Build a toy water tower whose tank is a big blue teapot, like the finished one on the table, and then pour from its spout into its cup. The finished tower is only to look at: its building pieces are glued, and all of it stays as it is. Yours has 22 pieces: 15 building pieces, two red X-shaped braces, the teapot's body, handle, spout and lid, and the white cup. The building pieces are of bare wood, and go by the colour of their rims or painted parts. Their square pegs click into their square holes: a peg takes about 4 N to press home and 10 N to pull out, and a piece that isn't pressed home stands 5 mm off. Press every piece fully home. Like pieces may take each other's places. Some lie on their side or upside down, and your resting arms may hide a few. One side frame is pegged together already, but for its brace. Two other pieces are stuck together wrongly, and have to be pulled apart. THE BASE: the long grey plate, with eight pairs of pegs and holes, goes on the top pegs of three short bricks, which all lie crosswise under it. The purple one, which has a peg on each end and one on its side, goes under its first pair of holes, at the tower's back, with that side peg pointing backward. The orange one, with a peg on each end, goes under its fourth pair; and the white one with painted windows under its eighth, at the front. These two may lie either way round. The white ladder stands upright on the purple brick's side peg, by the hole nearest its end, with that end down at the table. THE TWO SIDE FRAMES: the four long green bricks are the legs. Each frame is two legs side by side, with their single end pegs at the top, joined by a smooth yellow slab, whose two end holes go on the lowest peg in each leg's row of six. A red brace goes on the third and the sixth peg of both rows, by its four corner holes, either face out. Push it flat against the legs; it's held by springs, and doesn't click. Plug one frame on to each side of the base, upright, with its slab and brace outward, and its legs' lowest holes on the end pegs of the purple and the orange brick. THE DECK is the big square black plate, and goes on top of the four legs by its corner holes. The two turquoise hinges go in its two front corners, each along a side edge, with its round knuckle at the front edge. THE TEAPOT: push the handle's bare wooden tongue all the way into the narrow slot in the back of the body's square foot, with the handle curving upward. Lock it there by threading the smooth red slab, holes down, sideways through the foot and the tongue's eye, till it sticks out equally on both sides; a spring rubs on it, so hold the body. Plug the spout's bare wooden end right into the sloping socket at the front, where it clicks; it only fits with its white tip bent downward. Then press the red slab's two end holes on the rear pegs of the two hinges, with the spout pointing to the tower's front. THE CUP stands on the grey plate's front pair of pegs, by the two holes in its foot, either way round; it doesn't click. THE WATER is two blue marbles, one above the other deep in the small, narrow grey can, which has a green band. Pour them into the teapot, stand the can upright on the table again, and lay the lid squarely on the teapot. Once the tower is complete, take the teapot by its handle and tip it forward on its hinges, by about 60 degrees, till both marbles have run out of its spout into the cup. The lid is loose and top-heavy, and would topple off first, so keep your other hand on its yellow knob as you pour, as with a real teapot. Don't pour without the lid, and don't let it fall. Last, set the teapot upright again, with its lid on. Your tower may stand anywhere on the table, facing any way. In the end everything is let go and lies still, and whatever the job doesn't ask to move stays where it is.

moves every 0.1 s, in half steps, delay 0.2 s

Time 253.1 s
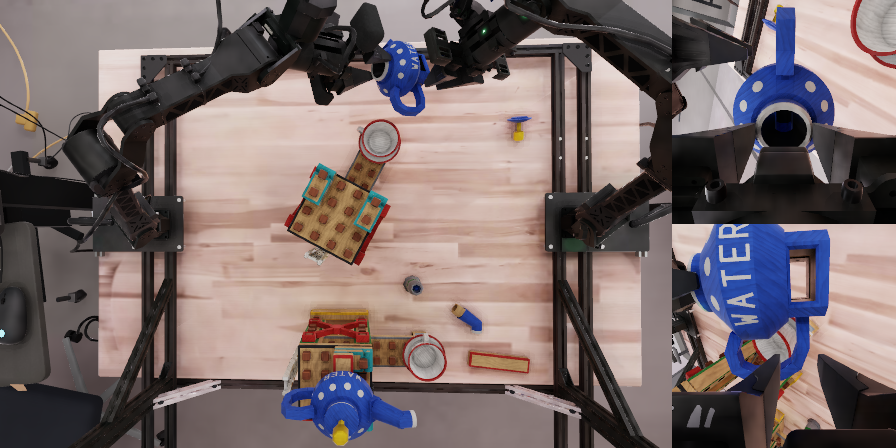C587 R535668312445580476582558505026 L513670320581558507447579469046

hold
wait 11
R500498473504486500525
R501496447509472500525
R510492402518448500515
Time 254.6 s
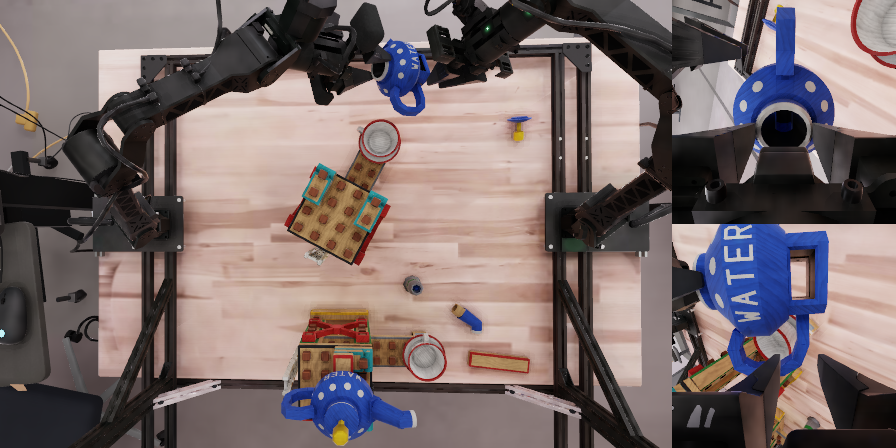C587 R535667311445580476581558506030 L513669320581558507447579469046

R521492372524432501500
R516500363527418504500
R511510369525412508500
R496520376525404512500
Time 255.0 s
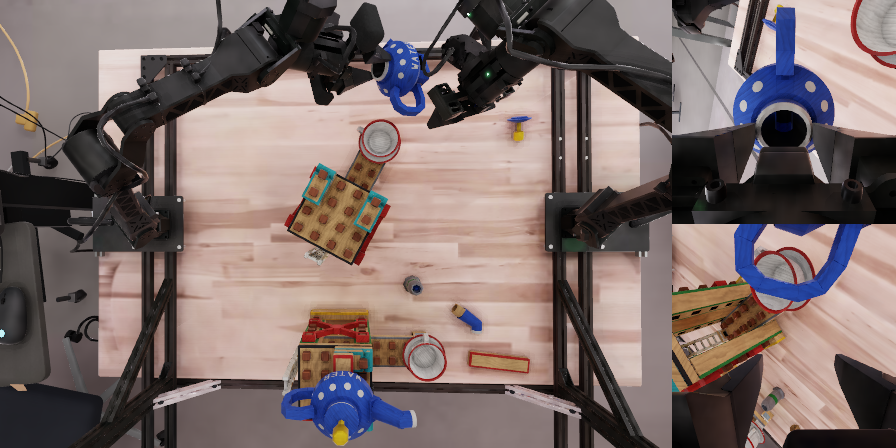C587 R537666291456583467571555543050 L513669320581558507447579469046

R488526380526398515500
R488530385525396517500
R495530384522396518500
R504530384519394520500
